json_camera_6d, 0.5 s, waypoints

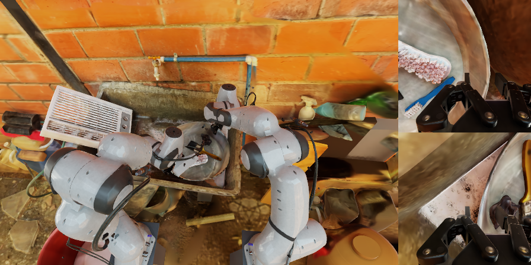R 112 -12 1323, -9 60 79, -69 54 -49, 50. L -141 202 1174, -11 60 79, -69 53 -50, 50. Camera 1187, 2 -53 -85
{"right": {"position": [0.112, -0.012, 1.323], "rotation": [0.723, 0.586, -0.367, -0.686, 0.539, -0.489], "gripper": 0.050}, "left": {"position": [-0.141, 0.202, 1.174], "rotation": [0.716, 0.602, -0.354, -0.690, 0.528, -0.496], "gripper": 0.050}}

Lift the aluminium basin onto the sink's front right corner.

{"right": {"position": [0.112, -0.005, 1.332], "rotation": [0.717, 0.602, -0.352, -0.690, 0.541, -0.481], "gripper": 0.050}, "left": {"position": [-0.143, 0.210, 1.183], "rotation": [0.715, 0.602, -0.355, -0.692, 0.540, -0.479], "gripper": 0.050}}
